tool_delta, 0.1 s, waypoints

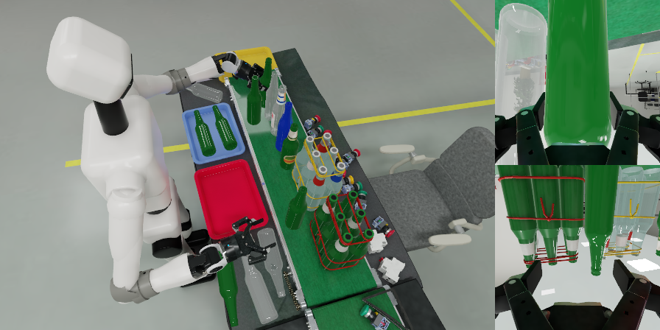R 75 985 384, 91 0 41, -41 0 91, 88. L 101 1025 1108, 85 50 -16, 18 0 98, 67. Camera 1215, 0 84 55, 100 0 0

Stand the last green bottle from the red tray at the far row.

R500499500500500500501 L505500502500501500458
